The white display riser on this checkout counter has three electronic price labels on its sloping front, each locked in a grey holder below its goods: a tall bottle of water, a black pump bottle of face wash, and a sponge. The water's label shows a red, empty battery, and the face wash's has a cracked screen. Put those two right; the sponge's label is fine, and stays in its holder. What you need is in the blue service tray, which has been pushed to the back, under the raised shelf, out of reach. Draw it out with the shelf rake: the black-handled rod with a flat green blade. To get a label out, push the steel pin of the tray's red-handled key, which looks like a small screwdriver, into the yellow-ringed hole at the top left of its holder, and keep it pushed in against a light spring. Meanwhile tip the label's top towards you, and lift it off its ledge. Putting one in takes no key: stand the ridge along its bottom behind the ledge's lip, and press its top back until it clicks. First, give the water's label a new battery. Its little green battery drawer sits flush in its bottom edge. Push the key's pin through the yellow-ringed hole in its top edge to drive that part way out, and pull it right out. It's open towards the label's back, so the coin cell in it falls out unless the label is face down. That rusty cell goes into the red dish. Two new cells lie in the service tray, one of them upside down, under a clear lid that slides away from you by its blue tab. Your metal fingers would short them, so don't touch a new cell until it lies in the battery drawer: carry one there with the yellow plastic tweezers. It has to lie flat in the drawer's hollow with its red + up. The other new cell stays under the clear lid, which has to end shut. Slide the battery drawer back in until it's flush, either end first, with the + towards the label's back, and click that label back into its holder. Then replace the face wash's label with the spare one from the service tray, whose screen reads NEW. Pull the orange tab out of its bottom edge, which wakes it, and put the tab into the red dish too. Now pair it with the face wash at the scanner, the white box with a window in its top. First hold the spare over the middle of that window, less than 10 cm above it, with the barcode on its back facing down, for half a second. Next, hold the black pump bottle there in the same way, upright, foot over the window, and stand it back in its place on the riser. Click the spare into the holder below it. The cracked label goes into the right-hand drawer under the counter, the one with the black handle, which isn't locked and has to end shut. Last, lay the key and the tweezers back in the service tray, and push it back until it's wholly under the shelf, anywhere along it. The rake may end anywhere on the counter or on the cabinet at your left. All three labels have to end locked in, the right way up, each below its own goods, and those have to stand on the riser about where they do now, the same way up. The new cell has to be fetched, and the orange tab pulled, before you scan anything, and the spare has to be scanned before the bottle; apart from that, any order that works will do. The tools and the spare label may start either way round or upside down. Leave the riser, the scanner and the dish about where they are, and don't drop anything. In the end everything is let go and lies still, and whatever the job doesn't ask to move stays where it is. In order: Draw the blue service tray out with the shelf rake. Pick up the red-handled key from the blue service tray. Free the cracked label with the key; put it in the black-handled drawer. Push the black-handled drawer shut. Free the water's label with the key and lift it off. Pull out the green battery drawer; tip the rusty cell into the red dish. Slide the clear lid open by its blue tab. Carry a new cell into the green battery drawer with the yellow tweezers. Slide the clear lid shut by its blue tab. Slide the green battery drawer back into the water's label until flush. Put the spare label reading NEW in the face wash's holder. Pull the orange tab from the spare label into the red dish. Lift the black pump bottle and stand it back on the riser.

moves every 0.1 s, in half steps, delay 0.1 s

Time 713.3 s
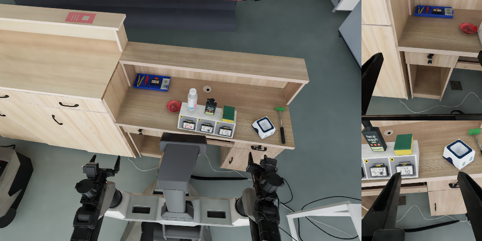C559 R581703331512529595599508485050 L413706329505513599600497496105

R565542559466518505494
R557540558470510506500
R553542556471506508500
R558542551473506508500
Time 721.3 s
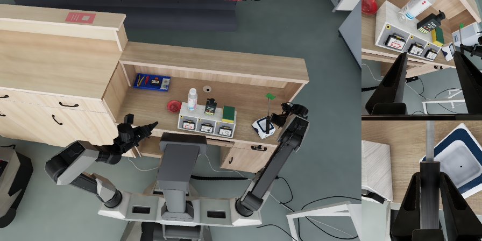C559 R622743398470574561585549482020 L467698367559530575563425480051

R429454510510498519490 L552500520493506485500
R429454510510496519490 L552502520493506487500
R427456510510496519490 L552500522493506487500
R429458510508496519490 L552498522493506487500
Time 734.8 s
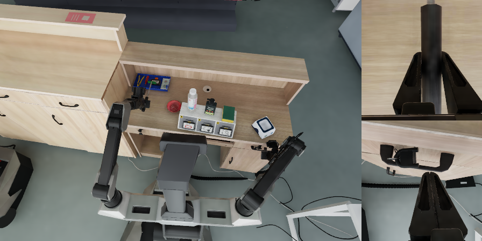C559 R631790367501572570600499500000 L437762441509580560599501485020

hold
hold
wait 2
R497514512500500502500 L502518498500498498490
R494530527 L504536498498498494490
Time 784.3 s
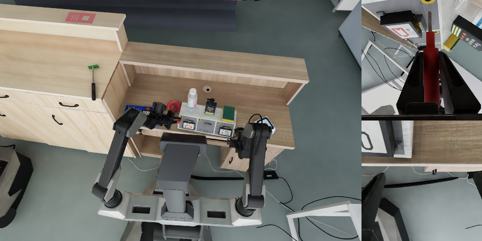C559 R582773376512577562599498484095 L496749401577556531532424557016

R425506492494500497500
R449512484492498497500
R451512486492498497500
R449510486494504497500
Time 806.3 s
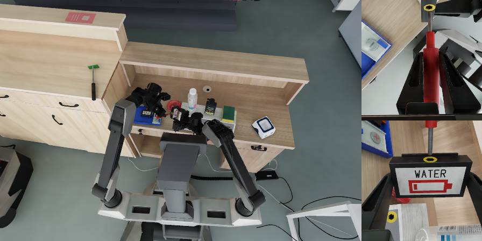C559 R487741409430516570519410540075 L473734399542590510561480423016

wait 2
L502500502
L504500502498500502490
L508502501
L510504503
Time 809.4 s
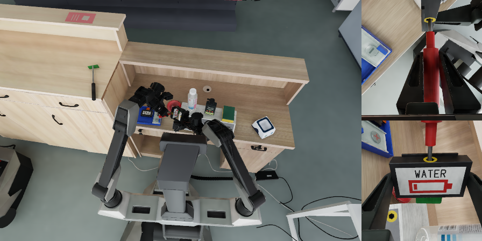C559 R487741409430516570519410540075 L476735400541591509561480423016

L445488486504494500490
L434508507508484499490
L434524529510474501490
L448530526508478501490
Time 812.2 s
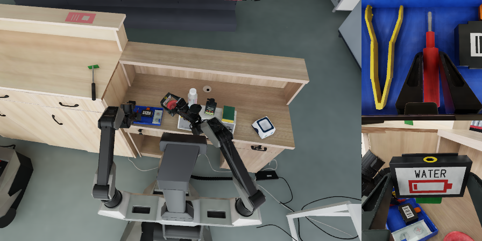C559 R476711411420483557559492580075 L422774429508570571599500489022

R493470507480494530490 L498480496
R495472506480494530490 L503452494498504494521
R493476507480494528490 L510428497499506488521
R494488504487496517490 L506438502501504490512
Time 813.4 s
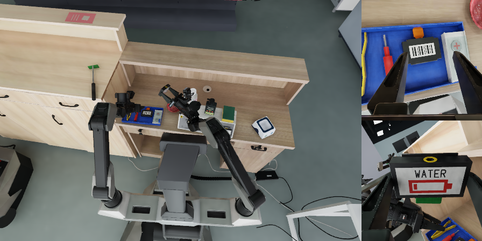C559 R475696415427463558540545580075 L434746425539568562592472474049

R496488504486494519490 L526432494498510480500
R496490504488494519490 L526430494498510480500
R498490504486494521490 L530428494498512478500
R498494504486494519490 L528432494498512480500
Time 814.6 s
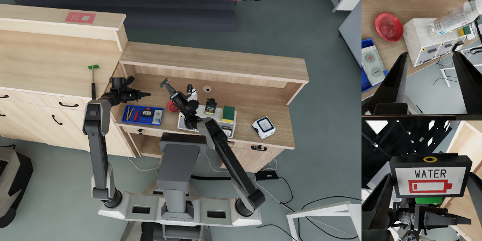C559 R477686419441450563501578563075 L454707418580544541560432457049

R498496504488494519490 L530428494498512480500
R498498504486494519490 L529430492498514480500
R496500502486492519490 L529432492498514480500
R496500502489494517490 L526440494499512482500
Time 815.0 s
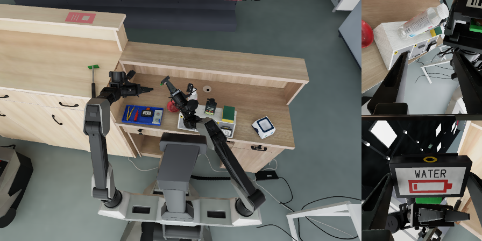C559 R478683420445447565486582555075 L460694416589532533545423454049

R496504502493496511490 L516462495499508488500
R496508502493496509490 L512472495499506492500
R496508502493496509490 L510474495497506492500
R496506500493496507490 L512470495499508492500
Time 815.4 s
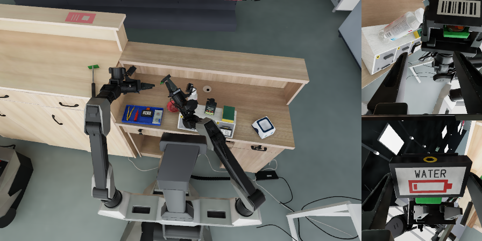C559 R478682421448445566479583552075 L462687415592526528537419454049

R494506500495496506490 L510478497500506494500
R494506500494498504490 L506484498500504496500
R496506500494498504490 L506484498500504496500
R496508500494498504490 L506484498500504496500
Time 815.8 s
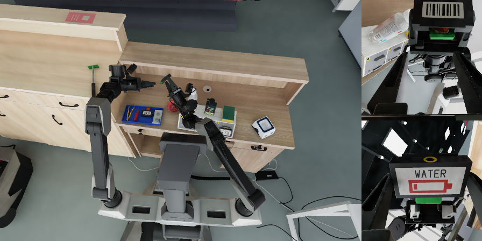C559 R478681421449445566475583550075 L464684414594524525533418453049

R496508500496498504490 L506484498500504494500
R496508500496498504490 L506486498498504494500
R494508500 L502492500
R494510500
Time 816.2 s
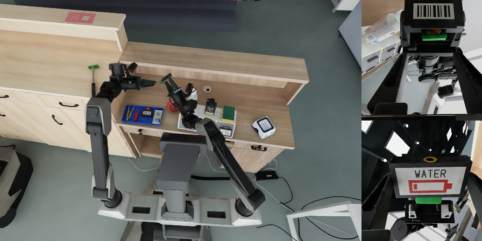C559 R479680421451444567472583548075 L465681413595521522529417453049

R494510498
R494510498
R496508498
R498506500
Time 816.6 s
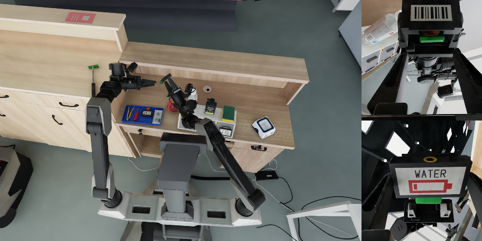C559 R478681421451445567471583548075 L465681413595521522529417453049

hold
hold
hold
hold
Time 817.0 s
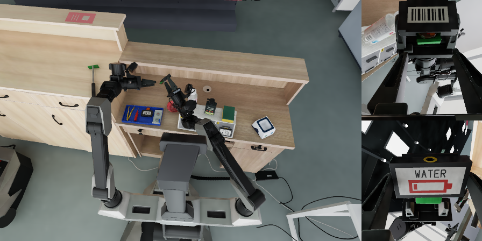C559 R478682421450445567472583547075 L465681413595521522529417453049

L514506503502500502495
L529510508502500502495
L533510507
L529506506
L519502507
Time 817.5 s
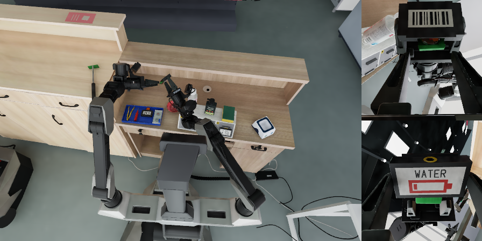C559 R478682421450445567471583547075 L470682415595521522529417453045

L517500507
L515502507
L515502507
L512500505
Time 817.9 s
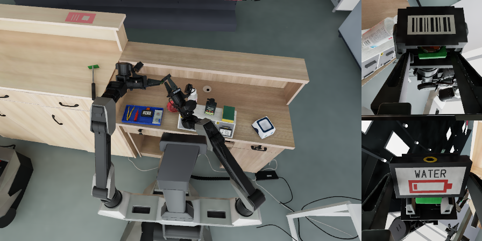C559 R478682421450445567471583547075 L472683416595521522529417453045

L508500503
L504500502500498502460
L502500500500498502460
L502500500500500500469
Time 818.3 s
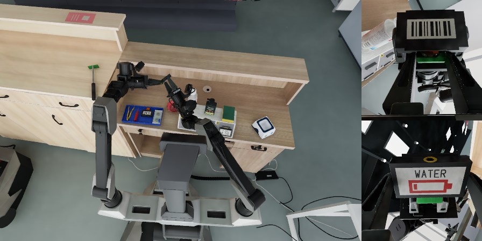C559 R478682421451445567472584547075 L473683416595522522530417453030

L502500500500500500470
L502500500500500500470
L502500500500500500470
L493498493502500500490
L485498485
L478500482
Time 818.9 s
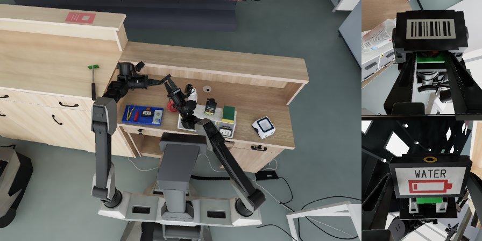C559 R477682420450445567471583547075 L472683416595521523530418452030

L476502480
R506500505 L470504474
R511500509 L463506467
R509498507 L463520471500500504490
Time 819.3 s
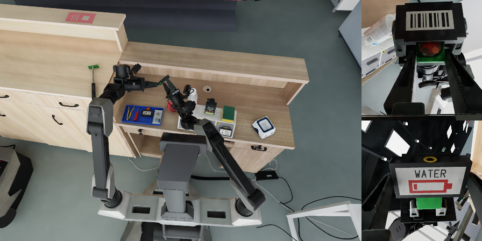C559 R477682421451445568471583547075 L468683411595522522530418452030

L466532479505498508490
R491498493 L482554501507496511490
R493498493 L495568518509494515490
R494500497 L504574526511494517490
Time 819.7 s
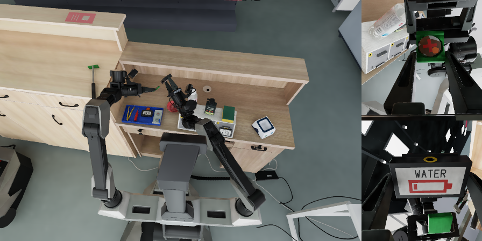C559 R478682422451445568472584547075 L464691411593527526537424446030

R496498496 L512574529509496517490
R496498496 L517570533512496519490
R496502496 L517562537511496517490
R498500498 L519560537513496517490
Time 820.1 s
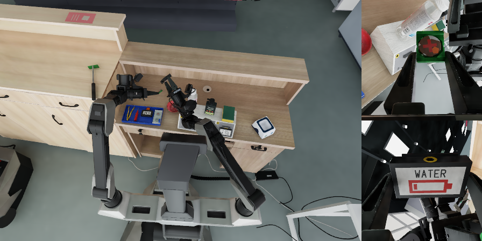C559 R478682421451445568472583547075 L467705417588536532548434442030

L519562539513496517490
L521562534511496517490
L521564534513496517490
L521562536514496519490
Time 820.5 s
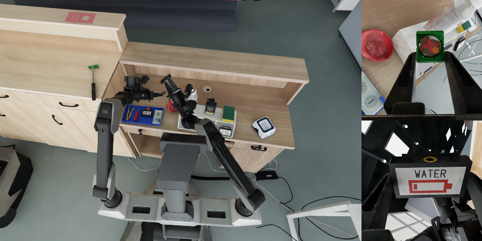C559 R478682421451445568472583547075 L470717424581543539558447438030

L521562534511496517490
L521564532513496517490
L521566532514496519490
L521566530513496517490
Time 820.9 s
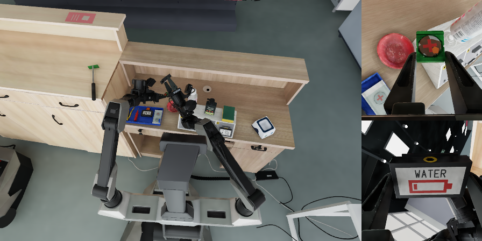C559 R478682421451445568472583547075 L474730431573550546567461436030

L523566530513496517490
L523568530514494519490
L522566528514496519490
L522566526513496517490
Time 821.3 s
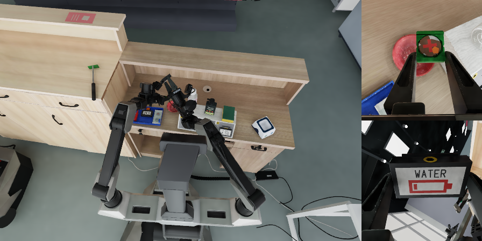C559 R478682421451445568472583547075 L478742437565554554573477436030

L520562526515496517490
L518558523513496515490
L513544515509498509490
L509532513509498507490
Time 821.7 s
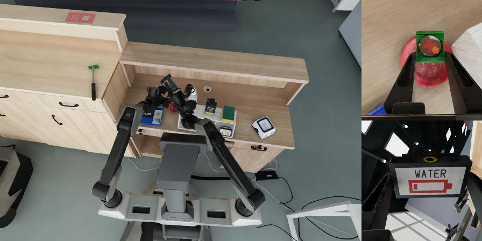C559 R478682421451445568472583547075 L481754441558555560576489436030

L505528514509496507490
L507522511506498505490
L507520509504500506490
L505518508504498506490
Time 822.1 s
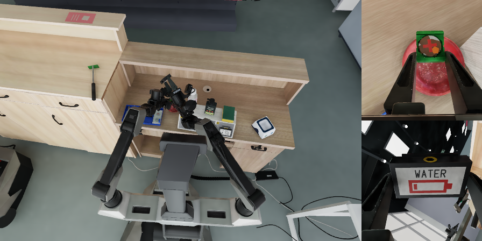C559 R478682421451445568472583547075 L482758444554555564578496437030

L503516508504498504490
L504514506504500504490
L502514506504498504490
L502512506504498504490
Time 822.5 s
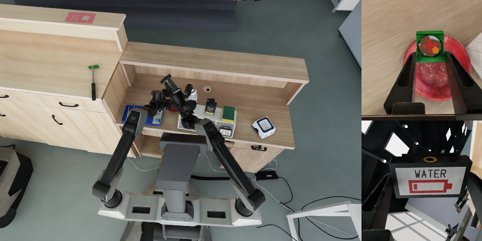C559 R478682421451445568472583547075 L483761445552554566579500438030

L502508504
L500504504
hold
hold
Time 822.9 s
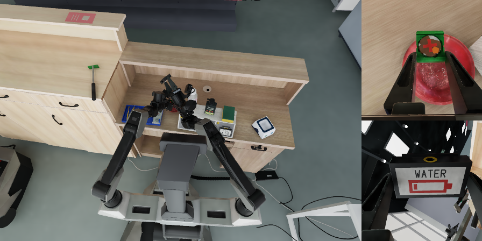C559 R478682421451445568472583547075 L483762445552554567579501438030

hold
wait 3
L496508496500492498490
L495516490500484498490
L499518486507502515490
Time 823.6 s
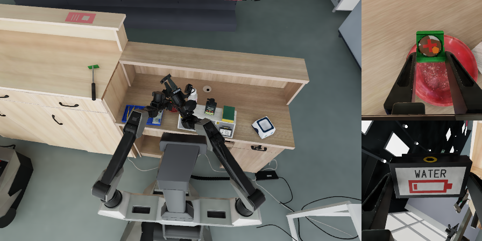C559 R478682421451445568472583547075 L482763445547553570582501443030

L507506489519522531490
L506494498532538546490
L502494500541546559490
L502494500545550565490
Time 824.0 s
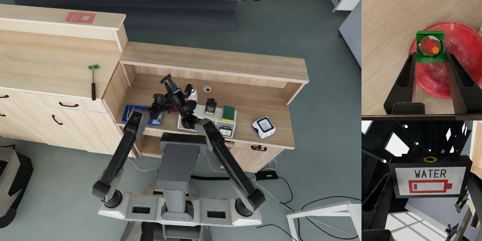C559 R478682421451445568472583547075 L482765444547554570559540430030

L504496498545552565490
L506496498543552565490
L504498498543552565490
L504496498543552565490
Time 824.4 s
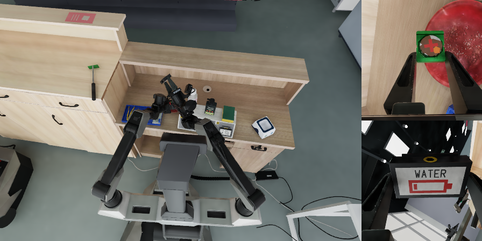C559 R478682421451445568472583547075 L482765444547554570502578438030

L504496498543552563490
L504496498534540549490
L504498498527530538490
L504498498523526532490
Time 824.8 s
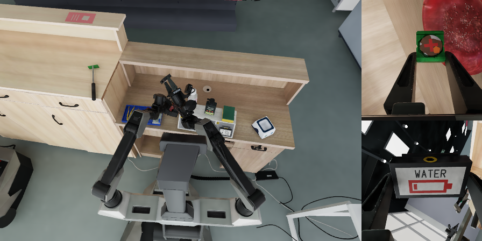C559 R478682421451445568472583547075 L482764444547554570454583467030

L504496498521524530490
L504496500523528534490
L504496498525532538490
L504498498527532538490
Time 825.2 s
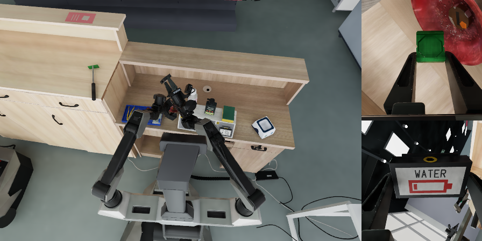C559 R478682421451445568472583547075 L482764444547554569433573489030

L504498498527532538490
L502498498525528536490
L502498498521526532490
L504498498511514517490
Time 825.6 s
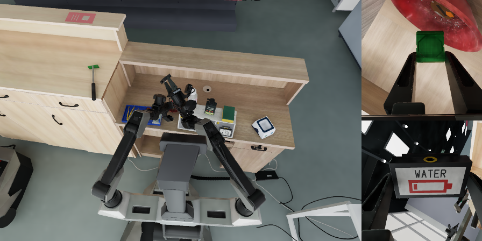C559 R478682421451445568472583547075 L482764444547554569415548521030

L504498498
L504496500491488483490
L504498500479476468490
L504498498468464450490
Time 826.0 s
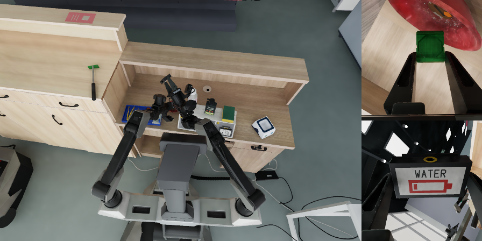C559 R478682421451445568472583547075 L482764444547554569419557511030

L504498498459454439490
L504498498454450434490
L504496500454448432490
L504496500454448432490
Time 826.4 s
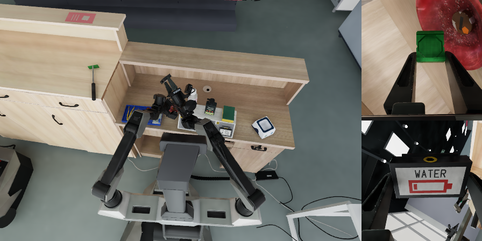C559 R478682421451445568472583547075 L482764444547554570459583463030

L502498500454448432490
L502498500454448434490
L502498500454448434490
L502498500454448432490
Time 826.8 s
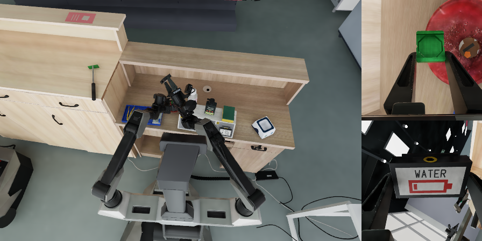C559 R478682421451445568472583547075 L482764444547554570522569432030

L500498500454448432490
L500500500456448433490
L500500500457450435490
L500500500466460449490
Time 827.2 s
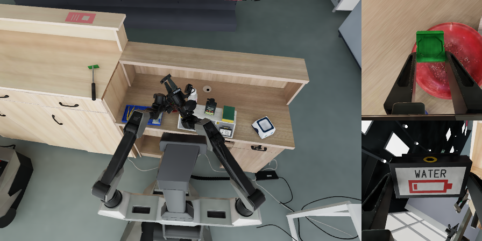C559 R478682421451445568472583547075 L483764444547554570573521435030

L498502500473470460490
L494498474486474479490
L488496449496474494490
L492502424496472500490
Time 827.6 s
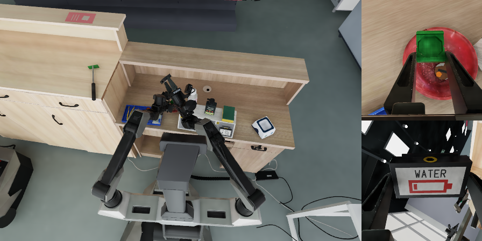C559 R478682421451445568472583547075 L480764441540554574588501452030

L501506418498472500490
L502512430496480500490
L496520432496480500490
L488520431500474500490
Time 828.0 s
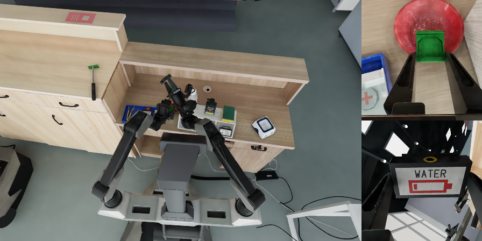C559 R478682421451445568472583547075 L480765429528554579594500467030

L493520436500478500490
L501528442498486500490
L496528452498486500490
L493534468498490500490
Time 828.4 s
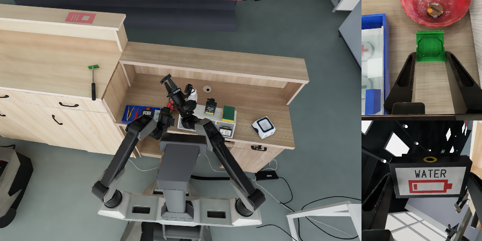C559 R478682421451445568472583547075 L477769418514553583599500484030

L497538484
L498530496
L498520498
L500506502502500498514
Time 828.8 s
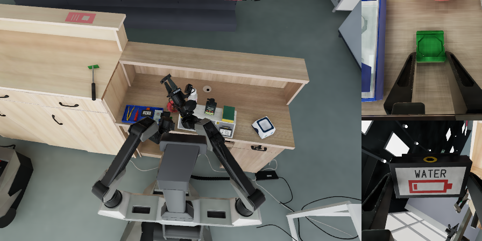C559 R478682421451445568472583547075 L477775416513555583599500485030

L500502502502500500514
L498502500500500500512
hold
hold
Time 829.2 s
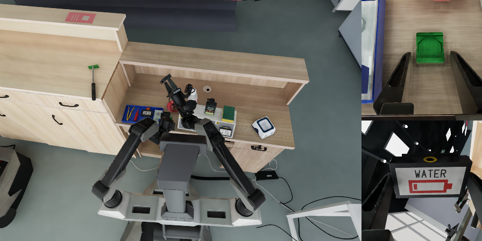C559 R478682421451445568472583547075 L477775416513554583599500484042

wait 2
L498480496
L497458490
L472432480486498501484
L446418474476498502484
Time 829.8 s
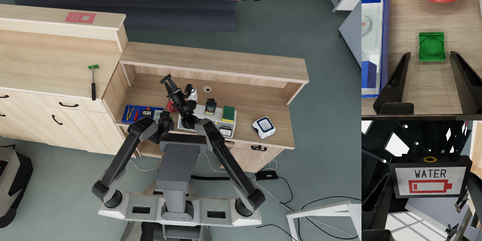C559 R478682421451445568472583547075 L475771413512558581599501485037

L442434483480496502489
L451464492488494501500
L469496487490496501500
L477500488492498501500
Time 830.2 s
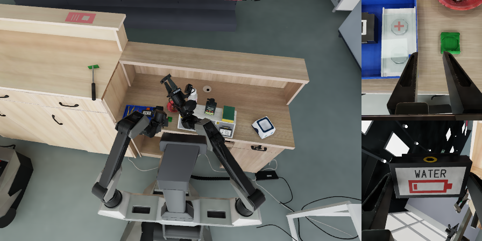C559 R478682421451445568472583547075 L467762411510565575599500487027

L481494493494498500500
L484492495
L485494493496498500500
L485496493494498500500
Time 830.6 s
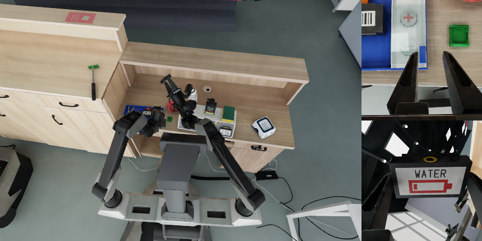C559 R478682421451445568472583547075 L463761410508569572599501489027

L486494495494498500500
L490494497
L494496498
hold
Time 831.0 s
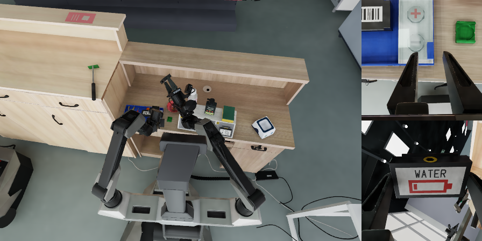C559 R478682421451445568472583547075 L461761409507570571599501490027

hold
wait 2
L503512508
L505528518500502500500
L506536520
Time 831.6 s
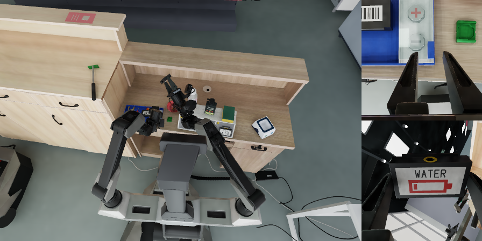C559 R478682421451445568472583547075 L461762410507570571599500489027

L501534514
L503526510
L503522510
L502514506502502500474
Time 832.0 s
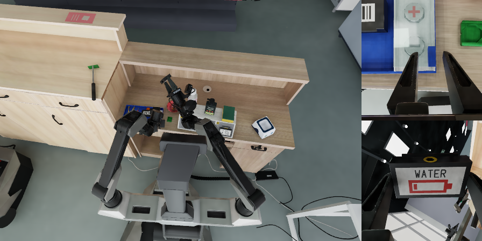C559 R478682421451445568472583547075 L462768412507571570599500489027

L500506504502502500474
L500502502500500500486
L500502502500500500493
L500502502500500500493
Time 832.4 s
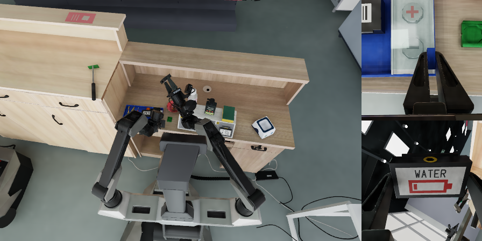C559 R478682421451445568472583547075 L462769413508570571599500488008

L500500502500500500493
L501502514
L502502528
L503502540
L506502548
L506502552
